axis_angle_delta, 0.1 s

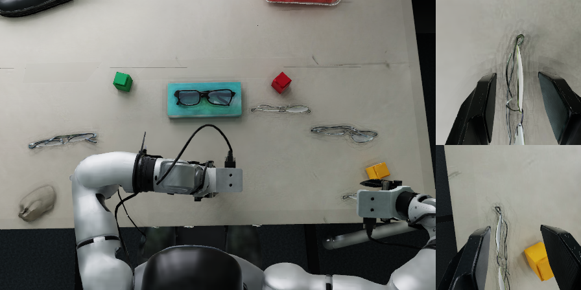R 174 -341 84, 20 36 -91, 98 1 21, 42. L 199 -23 21, 8 -34 -94, -100 -2 -7, 36. Camera 128 -21 861, 18 -1 -98, 3 -100 1

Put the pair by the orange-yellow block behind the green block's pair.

right position: -0.8 -0.6 -0.5; rotation: -0.40 0.80 -0.43 2.4; gripper: 4.2
left position: -0.1 0.0 -0.1; rotation: -0.37 0.59 -0.72 0.1; gripper: 3.6
